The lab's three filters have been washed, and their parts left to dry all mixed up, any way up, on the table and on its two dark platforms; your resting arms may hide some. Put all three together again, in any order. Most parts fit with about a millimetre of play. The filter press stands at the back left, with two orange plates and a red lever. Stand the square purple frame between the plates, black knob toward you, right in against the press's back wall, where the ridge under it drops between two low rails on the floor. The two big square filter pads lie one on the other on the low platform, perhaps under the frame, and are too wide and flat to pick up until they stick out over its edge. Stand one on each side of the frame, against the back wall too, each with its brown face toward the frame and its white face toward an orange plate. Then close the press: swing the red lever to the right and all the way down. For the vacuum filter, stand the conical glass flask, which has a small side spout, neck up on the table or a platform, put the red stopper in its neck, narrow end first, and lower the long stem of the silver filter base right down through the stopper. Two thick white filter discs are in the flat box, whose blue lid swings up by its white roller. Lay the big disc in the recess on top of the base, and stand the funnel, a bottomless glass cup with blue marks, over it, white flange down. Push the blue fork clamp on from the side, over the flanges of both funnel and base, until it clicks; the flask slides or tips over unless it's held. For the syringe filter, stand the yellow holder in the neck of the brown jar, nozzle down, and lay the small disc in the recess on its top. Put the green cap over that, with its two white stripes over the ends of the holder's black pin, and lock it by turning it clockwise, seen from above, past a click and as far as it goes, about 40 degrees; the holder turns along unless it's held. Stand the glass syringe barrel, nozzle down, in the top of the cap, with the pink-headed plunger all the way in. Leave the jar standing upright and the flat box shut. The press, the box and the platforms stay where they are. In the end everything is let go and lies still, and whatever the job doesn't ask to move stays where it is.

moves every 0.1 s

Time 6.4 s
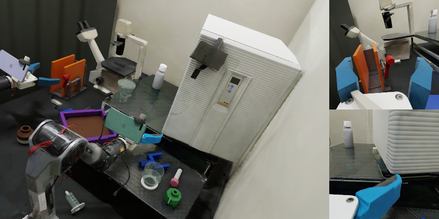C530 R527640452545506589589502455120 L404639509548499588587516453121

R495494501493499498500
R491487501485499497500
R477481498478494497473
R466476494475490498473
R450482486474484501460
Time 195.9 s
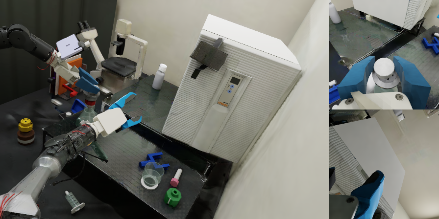C530 R510606427555496584429445544060 L470611453580551531536500407034

L499495495
L500497496
L500499498
hold
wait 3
L499502499
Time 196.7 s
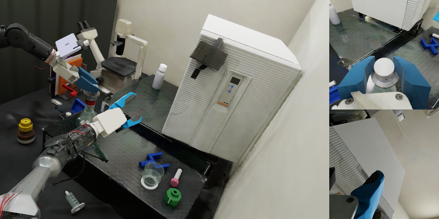C530 R510606427555496584429444544060 L470610452581551531536500407034

L498505498
L499504498
hold
hold
hold
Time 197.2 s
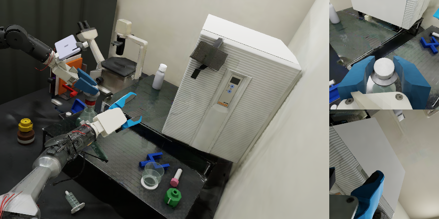C530 R510606427555496584429444544060 L469611452581551530536499407034

L500501500
L500503500
L500504501
L500505501
L500505501
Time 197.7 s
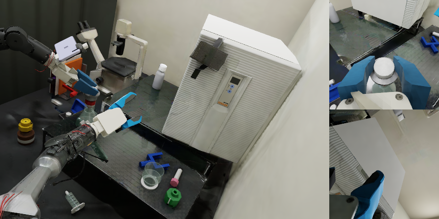C530 R510606427555496584429444544060 L469612452581551530536499407034

L500505501
L500504501
L500504500
L500504500
L500504500
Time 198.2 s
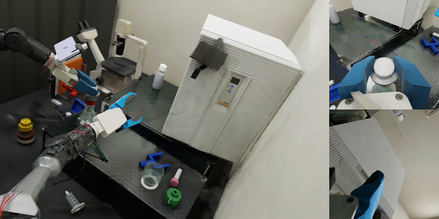C530 R510606427555496584429444544060 L470612452581550531536499407034

L499504500
L499504500
L500504500
L500503500
L500503500
L499503500
L500503500
L500503500
L500502500
L500502500
L500502500
L500502500
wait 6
L500501500500500500519
L500501500500500499519
L500501500500500500516
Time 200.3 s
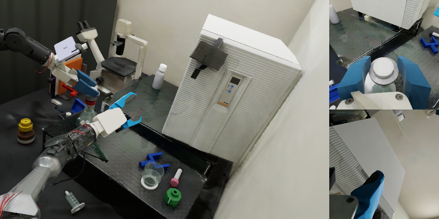C530 R510606427555496584429444544060 L470612451581550531535499406051

hold
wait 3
L494495499
L489489497
L475485497499498500500
L463481497498497501500
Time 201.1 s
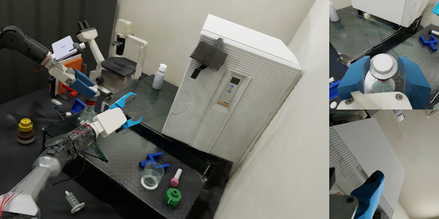C530 R510606427555496584429444544060 L466612450580552530536499407053

L453495507495492501500
L447510516493487501500
L453529526492484502494
L462539532493484504494
L475541540495484504495
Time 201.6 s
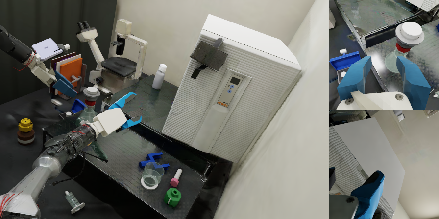C530 R510606427555496584429444544060 L447624456570562536551492415047

L485540544497485503500
L492539547499487502500
L497544549499488503500
L497548548500489504500
L495548548500489505500
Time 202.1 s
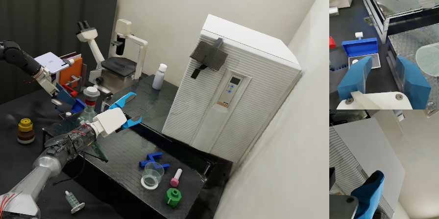C530 R510606427555496584429444544060 L442646473556570544566493425046

L491547546500489504500
L488547545500489504500
L482547543500489504500
L479547541500489504500
L481541536501491503500
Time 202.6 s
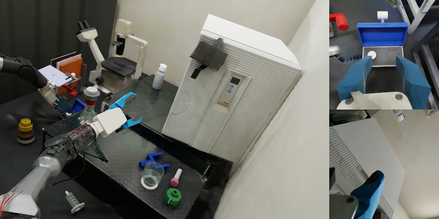C530 R510606427555496584429444544060 L433670489542577548578497437046

L486535532501493502500
L497525527502496500500
L507517523503498499500
L510506517503499498500
L508497512503500498500
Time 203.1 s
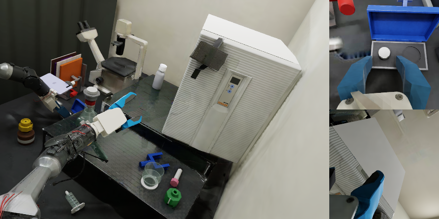C530 R510606427555496584429444544060 L430683495536579549581499441046

L507490510503500497500
L507487510504500497500
L507487509504500497500
L507488509503500497500
L506490507503500497500
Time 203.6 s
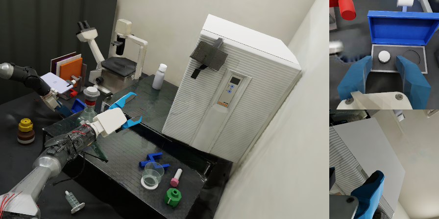C530 R510606427555496584429444544060 L431681497538578551581499441046

L503494504
L501498502
hold
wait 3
L502506503
L505512507
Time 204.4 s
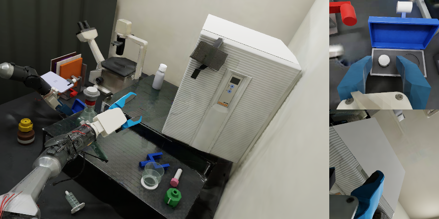C530 R510606427555496584429444544060 L432681498539576552581499441046

L507514509
L508513510
L507508508
L506505507
L504502505
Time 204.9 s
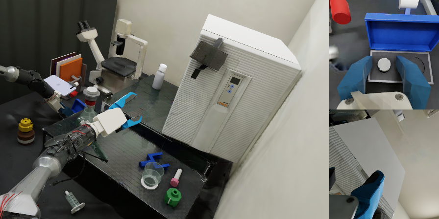C530 R510606427555496584429444544060 L434686501538577552581499441046

L502501503
L501501501500500500493
L501501501500501500493
hold
hold
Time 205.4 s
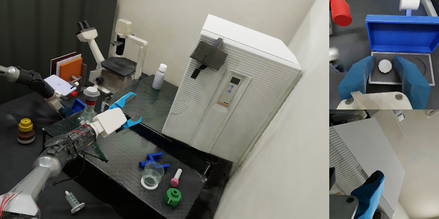C530 R510606427555496584429444544060 L434686502538576552581499441039

hold
hold
L501501499499500500461
L501501499499500500461
L500501499499500500477
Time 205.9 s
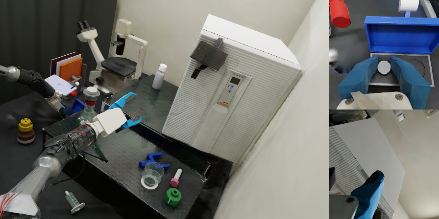C530 R510606427555496584429444544060 L435686502539576552581499441022

L499501499500500501479
L498501499500499501479
L498501499500499501479
L499492498
L499484498
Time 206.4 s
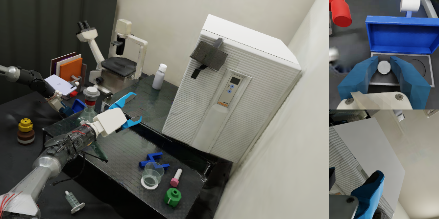C530 R510606427555496584429444544060 L435686502538577552581499442022

L494473488499502501490
L490463478499504500490
L484459460499506499490
L479463447498508499490
L475470437498510501490
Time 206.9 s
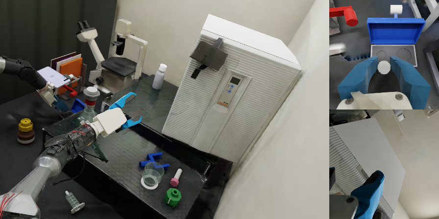C530 R510606427555496584429444544060 L429672490541578548577498437022

L475474434499511502490
L475473434500512502490
L475472435501513501490
L474472435501513500490
L474474435501512500490
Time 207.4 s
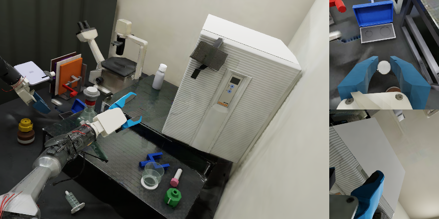C530 R510606427555496584429444544060 L419660464547578541566500425022

L475479440501510499490
L476485446501509499490
L483498462500506499490
L489510476500504499490
L495517488
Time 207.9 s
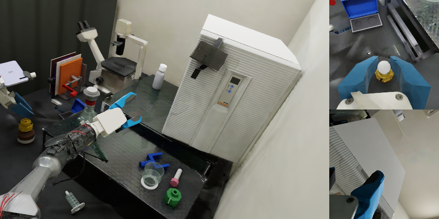C530 R510606427555496584429444544060 L411657447551578537559499419022

L499517494
L502507498
L502500500
L502497500
L502496500
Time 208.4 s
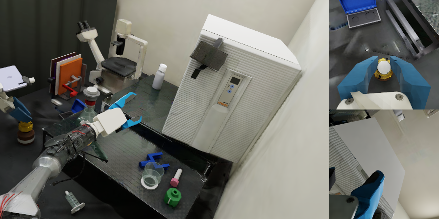C530 R510606427555496584429444544060 L410661447551578536558499418022

L501497500
L501497500
L501498500
hold
hold
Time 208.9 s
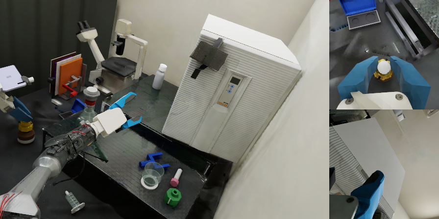C530 R510606427555496584429444544060 L411660447553577537558499418022

hold
hold
L499501502
L497502504
L498502503
L499501502
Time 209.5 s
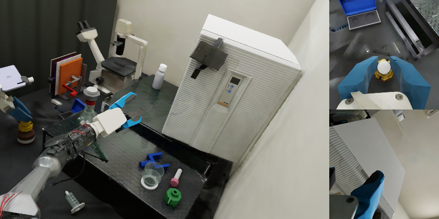C530 R510606427555496584429444544060 L410661447553577536557499418022

hold
hold
L499502501
L499504501
L500505500
L500506500
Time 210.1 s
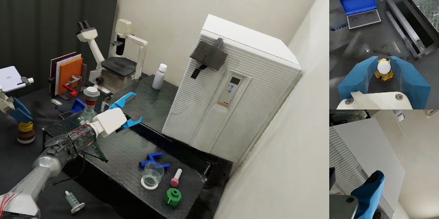C530 R510606427555496584429444544060 L410662447553577536557499418022

L500505500
L500505501
L500504500
L500503500
L499503500
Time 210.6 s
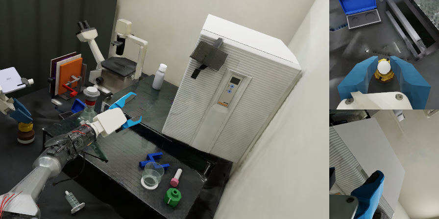C530 R510606427555496584429444544060 L411663447554576537557499418022

L499503499
L499503499
L499503499
L499503499
L499502500
L499502500
L499502499
L499502499
L499502499
L499502500
L499502500
L499502499
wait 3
L499501500500500501518
L499501500500500501518
L500501500500500501514
hold
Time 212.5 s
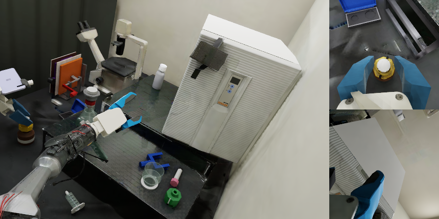C530 R510606427555496584429444544060 L410664447553577536557499418039

L501498502
L502497502
L502497501
L498490497
L493484494
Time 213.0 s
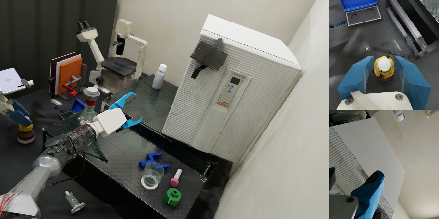C530 R510606427555496584429444544060 L409664446552578536558499418039

L493474498500499499500
L495466503
L507470517501497497500
L517479527501496497500
L524488533500495497500
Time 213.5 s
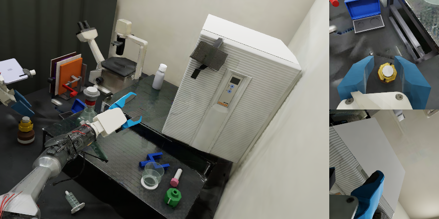C530 R510606427555496584429444544060 L411655451551577537560499420039

L519493525500496498500
L521493528501496497505
L523493533502495497505
L527492539503494496500
L520492530503495496500
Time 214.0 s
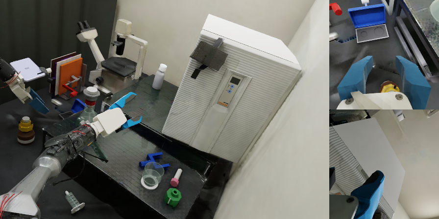C530 R510606427555496584429444544060 L420655462550577539564498423043

L520492531503495496500
L522493534503495496500
L526493540503494496500
L519493531503495497500
L519493532504495496507
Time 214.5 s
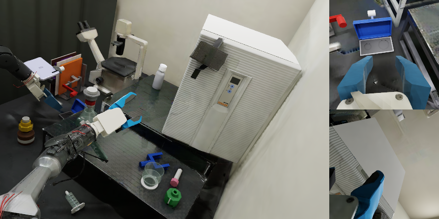C530 R510606427555496584429444544060 L428656474548576544569497428045

L521493535504495496507
L525493540505494495500
L519493531504495496500
L518494531504495496500
L520494535505495496500
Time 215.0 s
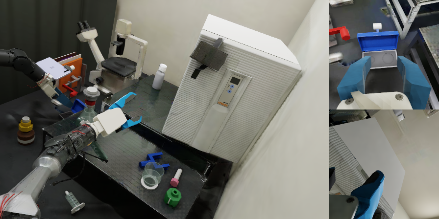C530 R510606427555496584429444544060 L436657486547573549574498432050

L524494540505494495500
L518494531504496496500
L518495531505496496500
L520495535506496496500
L522495539506495495500
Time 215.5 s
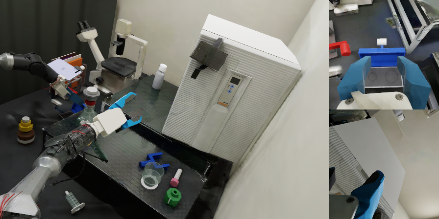C530 R510606427555496584429444544060 L444659498545570555578499437050

L517494530505496496500
L514496526504497496500
L513497523504497496500
L513497522504498496500
L511497519504498496500
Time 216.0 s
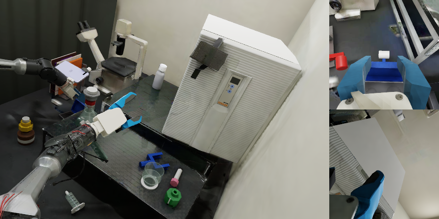C530 R510606427555496584429444544060 L450663507544568559580499440050

L508495516504499497500
L506495513503499497500
L505495510503500497500
L504496509502500497500
L504497509502500497500
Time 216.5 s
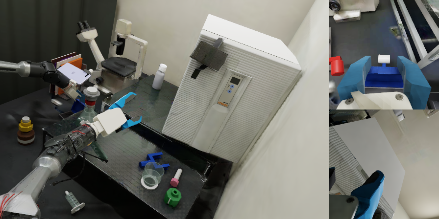C530 R510606427555496584429444544060 L452666510545566560581499441050

L503498508502500498500
L503497508502500498500
L503494506502500497500
L502491506503500497500
L502489506503500497500
